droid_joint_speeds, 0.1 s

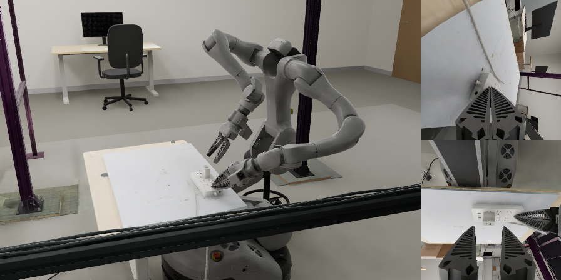R joints 31 13 -123 -136 -5 -63 62, 362 83 123, 59 0 -81, -1 100 0, 77. L joints 123 50 -20 -113 -132 44 22, 399 205 41, 53 -62 -58, 37 -45 82, 0. Camera 950 1693 830, -32 -88 -34, -94 34 0

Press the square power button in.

[0.04, -0.01, 0.06, -0.02, 0.02, 0.00, 0.04, 0.35, 0.01, 0.00, 0.00, 0.00, 0.00, 0.00, 0.00, 1.00]
